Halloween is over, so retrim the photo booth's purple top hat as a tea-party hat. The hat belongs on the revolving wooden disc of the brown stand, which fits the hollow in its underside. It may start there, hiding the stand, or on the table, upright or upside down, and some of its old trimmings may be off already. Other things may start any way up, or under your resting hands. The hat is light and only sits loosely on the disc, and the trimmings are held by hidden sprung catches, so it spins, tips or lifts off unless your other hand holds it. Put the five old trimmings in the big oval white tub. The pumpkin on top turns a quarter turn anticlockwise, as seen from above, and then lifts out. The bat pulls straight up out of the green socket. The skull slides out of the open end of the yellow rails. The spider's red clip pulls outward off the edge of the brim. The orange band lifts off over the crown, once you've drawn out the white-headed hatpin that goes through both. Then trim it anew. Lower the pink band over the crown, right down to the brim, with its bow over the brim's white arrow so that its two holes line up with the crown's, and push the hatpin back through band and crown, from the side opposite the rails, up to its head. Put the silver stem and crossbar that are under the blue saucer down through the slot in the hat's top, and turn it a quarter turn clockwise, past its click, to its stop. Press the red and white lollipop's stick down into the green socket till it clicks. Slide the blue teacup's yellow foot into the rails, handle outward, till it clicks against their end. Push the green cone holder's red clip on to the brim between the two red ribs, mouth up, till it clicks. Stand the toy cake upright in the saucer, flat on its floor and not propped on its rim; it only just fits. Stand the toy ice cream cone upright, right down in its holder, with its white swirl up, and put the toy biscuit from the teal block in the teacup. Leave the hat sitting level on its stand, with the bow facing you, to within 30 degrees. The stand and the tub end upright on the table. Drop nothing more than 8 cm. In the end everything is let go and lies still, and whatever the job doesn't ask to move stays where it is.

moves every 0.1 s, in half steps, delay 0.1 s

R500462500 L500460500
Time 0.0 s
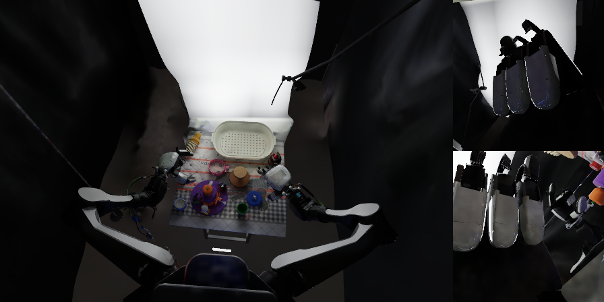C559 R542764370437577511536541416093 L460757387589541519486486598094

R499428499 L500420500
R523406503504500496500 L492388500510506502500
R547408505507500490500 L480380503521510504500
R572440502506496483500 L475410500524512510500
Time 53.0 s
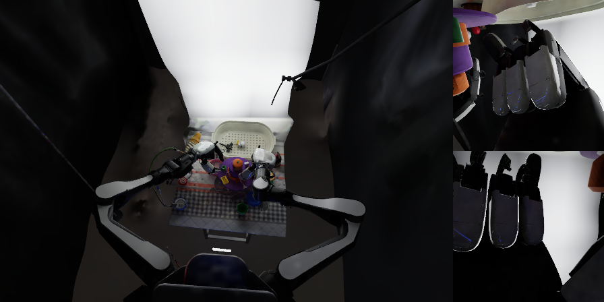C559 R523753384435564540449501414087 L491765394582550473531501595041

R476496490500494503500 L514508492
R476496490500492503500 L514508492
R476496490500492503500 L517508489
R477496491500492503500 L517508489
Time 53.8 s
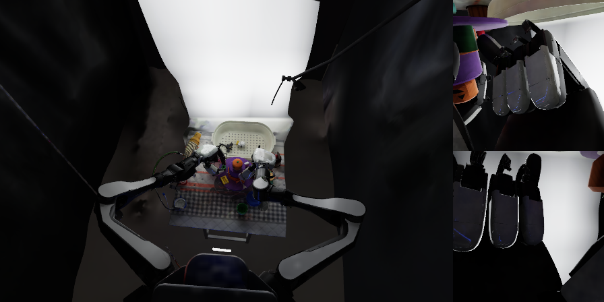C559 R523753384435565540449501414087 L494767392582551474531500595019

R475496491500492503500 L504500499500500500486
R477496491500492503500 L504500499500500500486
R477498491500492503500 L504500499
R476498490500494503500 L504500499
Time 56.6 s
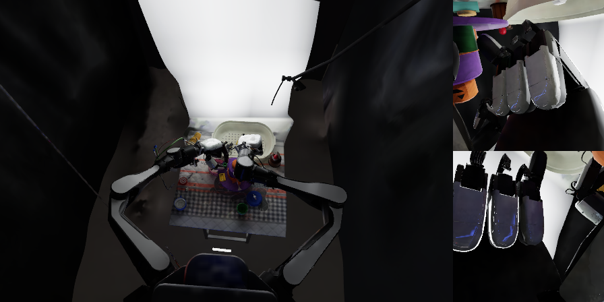C559 R519740386470595512471503404067 L496767395571550450557501582019

R435494485487472481500 L506502500
R453494487493480490500 L506502497
R466492494500490500500 L506502497
R476494496501494501500 L504502499
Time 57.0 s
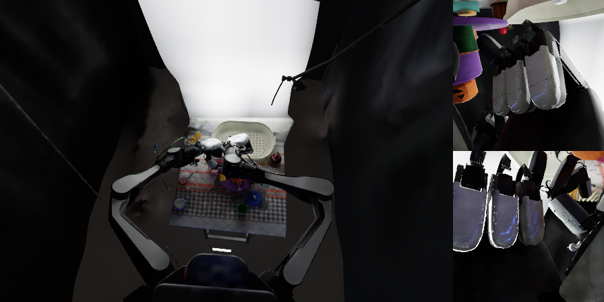C559 R512741384481598502483499402067 L496767395571550450558501582019

R482494496501494501500 L504502499
R482494496501494501500 L504502499
R480494497501492504500 L504502499
R480494497501492504500 L504502499
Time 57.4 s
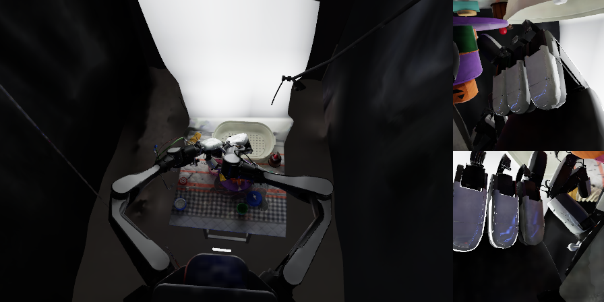C559 R512740384482598502482499402067 L496767395571550450558501582019

R482494496501494501500 L506502497
R482496496501494501500 L506502497
R479496496501492501500 L504502499
R482496496501492504500 L504502499
R482494496501494504500 L504502499
R482494496501494501500 L504502499
R477512494501492501500 L504502499
R473528493501492501500 L504502499
R475534491501492501500 L504502499
R475530491501492501500 L504502499
R472524494501492501500 L504502499
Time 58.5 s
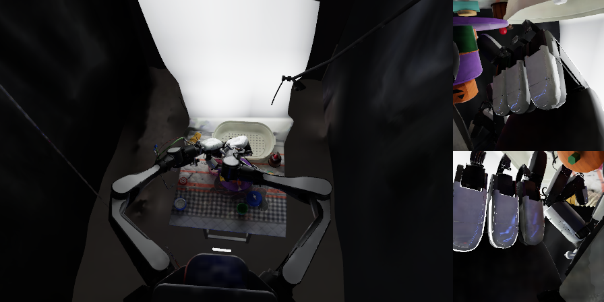C559 R512745384482598503481499402067 L496767395571550450558501582019

R472524494501492501500 L503502497
R475514494500492503460 L503502497
R477504494500492503460
R479498496500492503460
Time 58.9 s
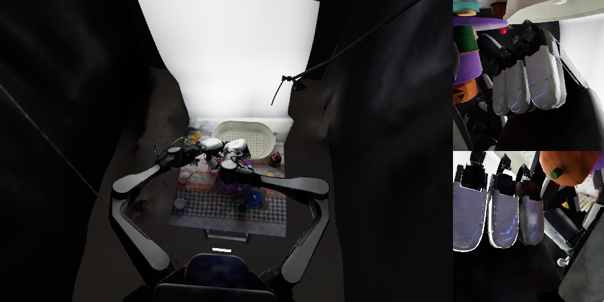C559 R511750384483599503481499402050 L497767396571550450558501582019

R479496496500492503462
R479496496501492504463
R479496496501494504463
R479496496500478503490
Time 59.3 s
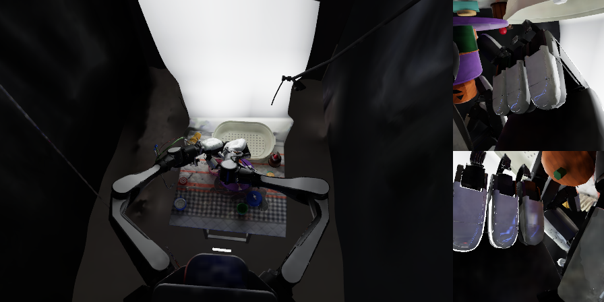C559 R511750384483598503481500402042 L497767396571550450558500582019

R477496494500462503490
R475496494503454506490
R476494493503454506490
R477494491500454506490
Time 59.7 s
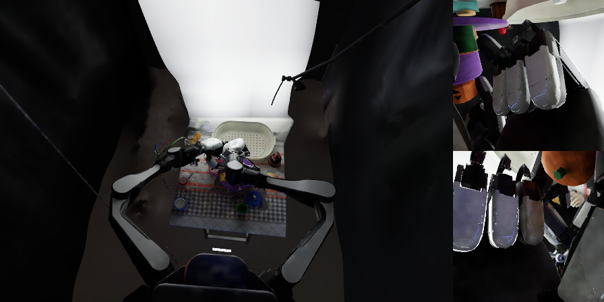C559 R511750385484599499500499400042 L497767396571550450558501582019

R476494493500454506490
R476494493501454507490
R476494493501454507490
R477494491501454507490
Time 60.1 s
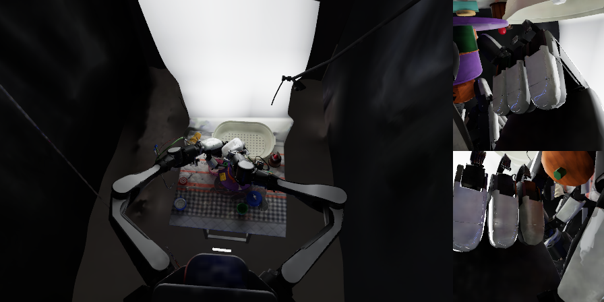C559 R511750385485599494527499404042 L497767396571550450557501582019

R477494491501456507490
R476494490500456508490
R476494490500458508490
R476494490498458510490
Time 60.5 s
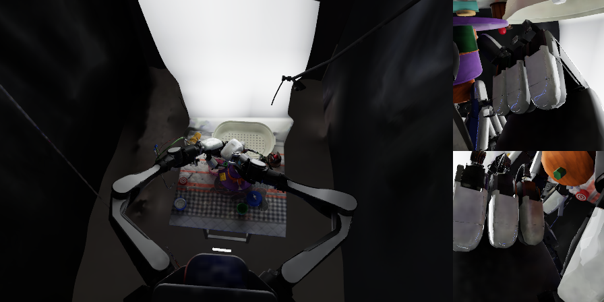C559 R511750385488599492550499413042 L497767396571550450558500582019

R476494490498458510490
R476494490497460508490
R477494488497462508490
R475492488496464510490
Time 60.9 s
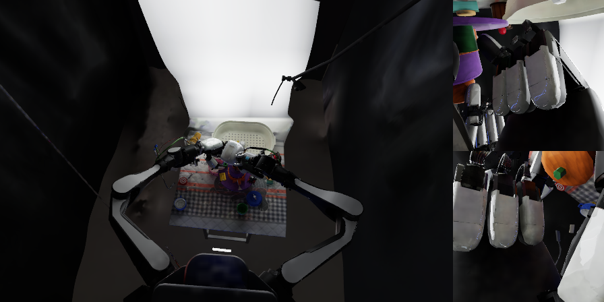C559 R511750385492599489575499434042 L497767396571550450558500582019

R476494487494464511490
R476494487494464508490
R477494488494464508490
R476492490494464508490
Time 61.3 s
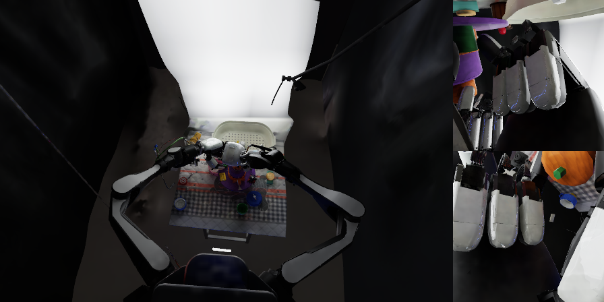C559 R511750385494599487589499455042 L497767396571550450558500582019

R476492487493464507490
R477494488496462504490
R479494490497460503490
R477486488496474504490
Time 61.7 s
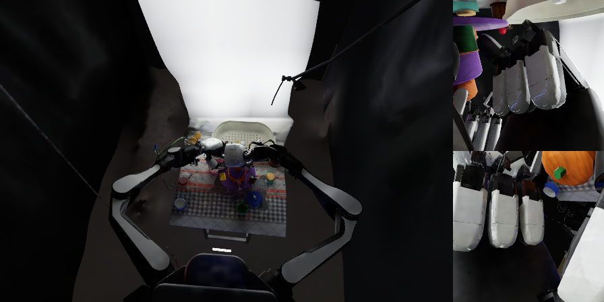C559 R511750385497599485598500478042 L497767396571550450558500582019

R477480488496490504490
R479468490
R479458490
R477466491500494503490
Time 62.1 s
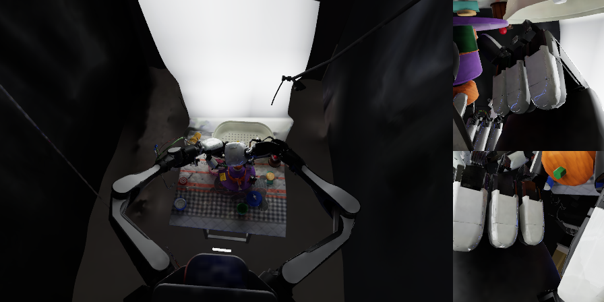C559 R511747385498598482599500484042 L497767396571550450558500582019

R479482493503494503490
R482492496
R482492496
R482492496
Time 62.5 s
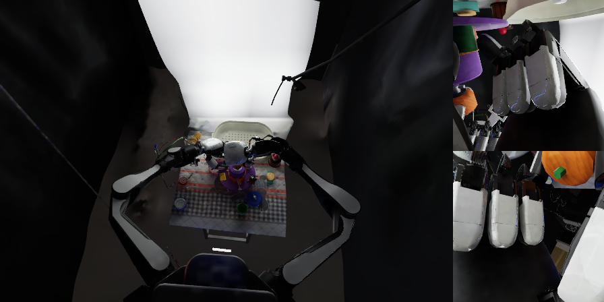C559 R510745384497598482599500486042 L497767396571550450558500582019

R482492496
R483492497
R482492496
R482492496
R482492496
R483492497
R483494497
R487494496
R487494496
R487496496
R487494496
R487494496
R489494497
R487494498
R489496497
R489494497
R489494497
R489496497
R497480523504510501490
R504466547507522501490
R519458565514532497490
R533460568517538495490
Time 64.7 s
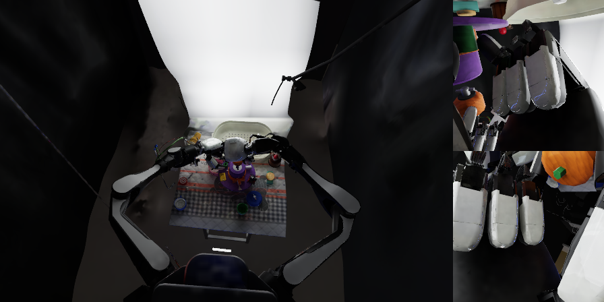C559 R512742388497599484597499476042 L497767396571550450558500582019

R537500567511538489490
R537538567504538487490
R537566570500536486490
R530570568497532489490
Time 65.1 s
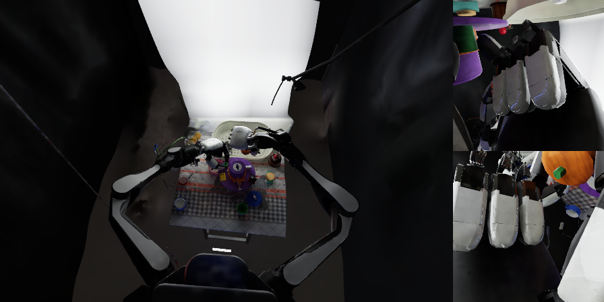C559 R521744401501599488586493450042 L497767396571550450558500582019

R525568571497532491490
R525570571499532493490
R522568574501532496490
R519568574503532497490
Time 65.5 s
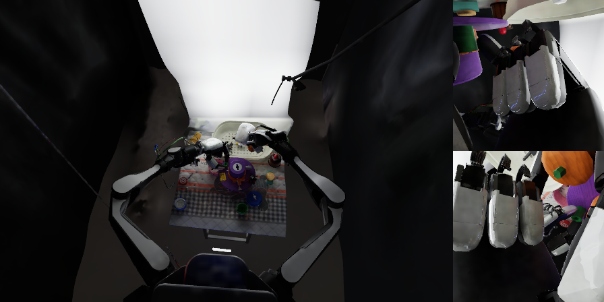C559 R530759414504599484572486432042 L497767396571550450558500582019

R512562567503528500490
R504560558506524503490
R493558532504512504490
R483556514
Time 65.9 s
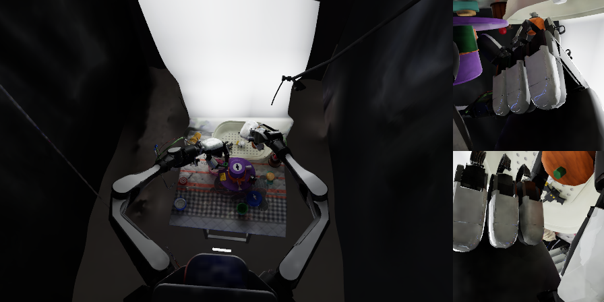C559 R536771425502599485558487419042 L497767396571550450558500582019

R480534503
R480512500
R483496505501500501527
R486496503501500501527
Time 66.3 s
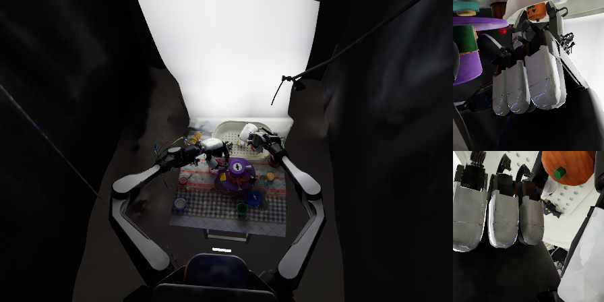C559 R535778426502599484557486419042 L497767396571550450558500582019

R483494503501498501522
R484496501503498503513
R486496503503498503508
R486496503501498501506
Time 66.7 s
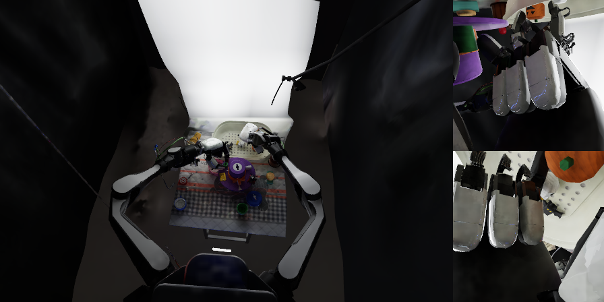C559 R535778426502599485556486419056 L497767396571550450558500582019

R484496501501498501505
R484496501501498501505
R484496501
R484496501
R484496501
R484496501
R484496501
R484496501
R484496501
R489498500
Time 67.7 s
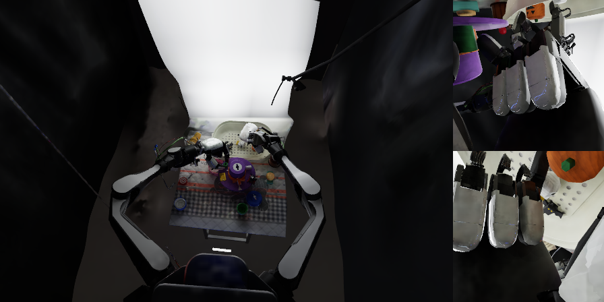C559 R535778426502599485556487419058 L497767396571550450558500582019

R492498500
R494500500
R494500500
hold
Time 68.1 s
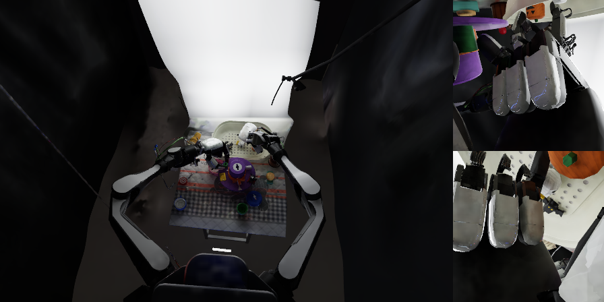C559 R534777426502599485557487419058 L497767396571550450558500582019

hold
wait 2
R499470499
R500440497
R506426480487506507500 L504500507500514500490
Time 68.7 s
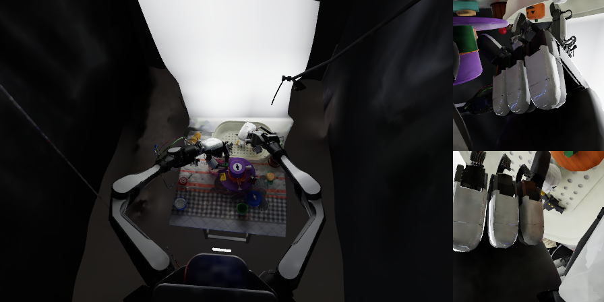C559 R533775426501599484557486419058 L497767396571550450558500582019

R522432462473512512500 L510500513500528500490
R537442438460520517500 L517502514503536500490
R543446424455526519500 L521502516503538500490
R545448417453528518500 L517502509501524499490
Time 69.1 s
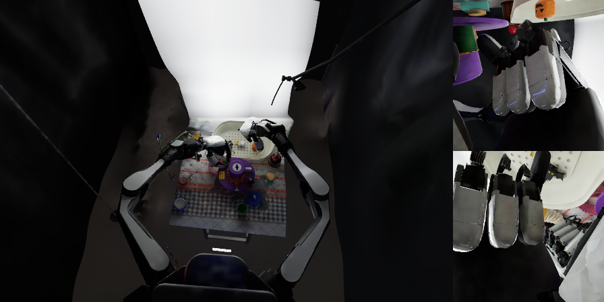C559 R534762417487593466551476417058 L498767397561550438571501571019

R542450414452530519500 L511502503501510499490
R536452414455530519500
R535454413455532519500
R532456415453534518500
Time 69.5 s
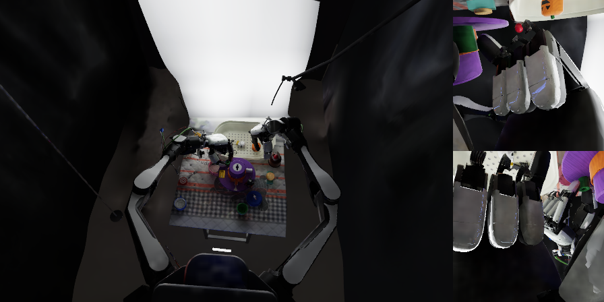C559 R540752400465574443537455419058 L499767398556550434576500565019

R529458418453536518500
R525460422456536518500
R523462424457536517500
R521466429457538514500
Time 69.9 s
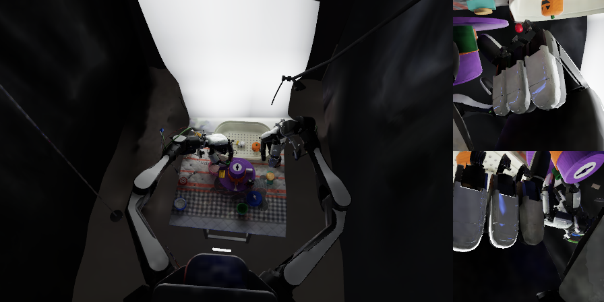C559 R543744385441548436525435429058 L499767398556550434576500565019

R516470434457540514500
R510476442457540511500
R510478448457540511500
R506488458460540508500
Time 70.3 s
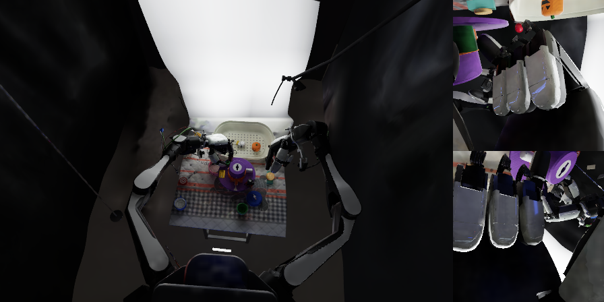C559 R544738373419523446513417446058 L499767398556550434576500565019

R503496463459542507500
R496512473460544502500
R492524480462544501500
R482552496465544495500
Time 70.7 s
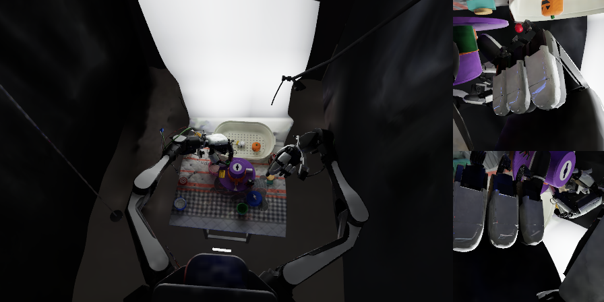C559 R542737368405507470503405469058 L499767398556550434576500565019

R474574508466546491500
R470596512470538487500
R466606511476530487500
R469598508479524487500
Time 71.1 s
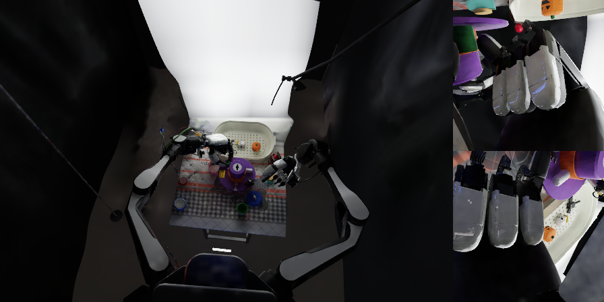C559 R539752370400509499491401492058 L499767398556550434576500565019

R475582503477522488500
R490552498477522491500
R501530496479522493500
R503512497489512497500
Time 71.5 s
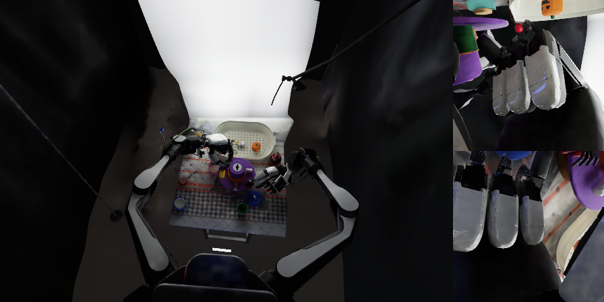C559 R534766371402517513484402509058 L499767398556550434576500565019

R506504497
hold
hold
hold
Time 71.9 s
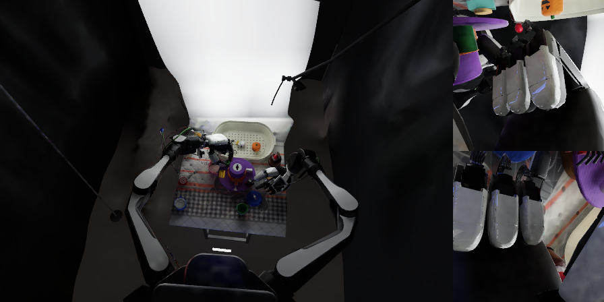C559 R534767371403518516484402513058 L499767398556550434576500565019

hold
R487500504499502499500
R470500507
R465502504
R462504501
R462506501
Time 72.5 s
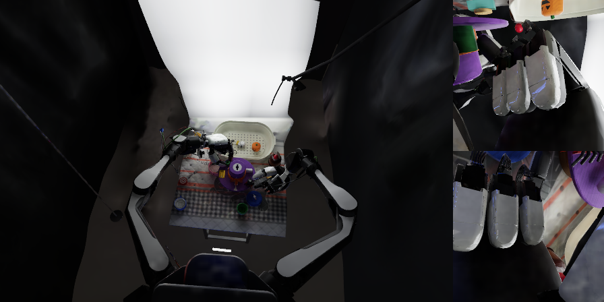C559 R531767372404520518483403514058 L499767398556550434576500565019

R466504502
R477502500500498503460
R487500498499498501460
R494500500500500500460
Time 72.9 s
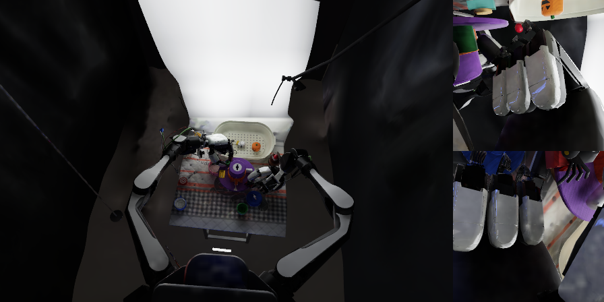C559 R526768372403519517483402514044 L499767398557550434576500565019

R497500500500500500468
R497500500500500500468
R499500499500500500468
R506500494
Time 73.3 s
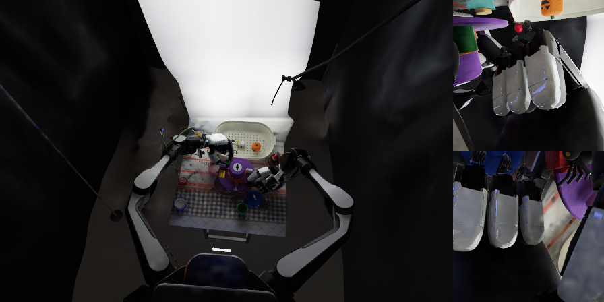C559 R526768372403519517483402514037 L499767398557550434576500565019

R510500487
R516498482
R519500479
R517500480
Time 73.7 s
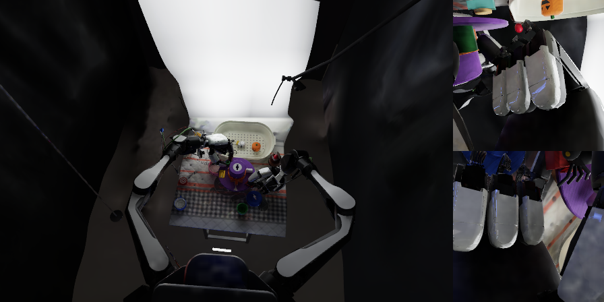C559 R527768372403518519484402513037 L499767398556550434576500565019

R517500480
R520500480 L494500503
R521502479 L496500504
R519502482 L496500504
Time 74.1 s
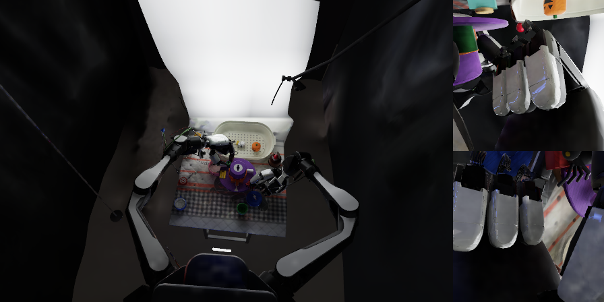C559 R529768369403518518485402513037 L500767398556550434576500564019

R516500482 L497500503
R510500487
R504500493
L496500501
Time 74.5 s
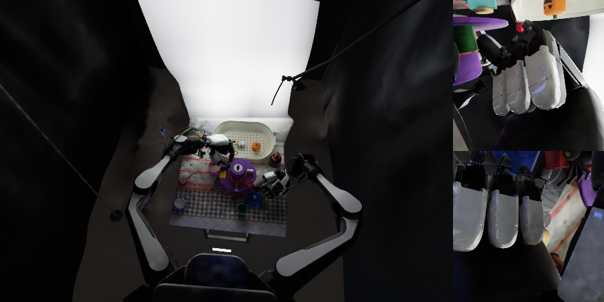C559 R532768366403519517483402514037 L500767398556550434576500565019

L496500501
L496500501
L496500504
L496500504
L497500503
hold
R511494494510490490490
R523490489521480479490
R530458471531472475490
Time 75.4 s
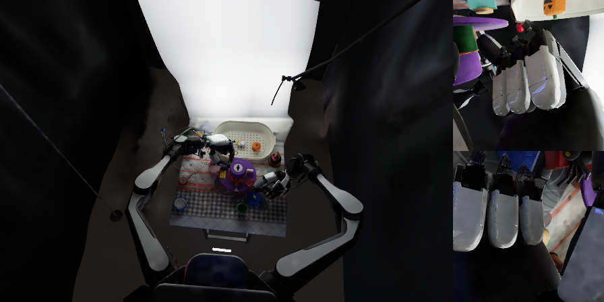C559 R533768365404523513478403509037 L500767398556550434576500565019

R532430449534466475490
R519432482540464475490
R507448527544464476490
R489468581545468478490
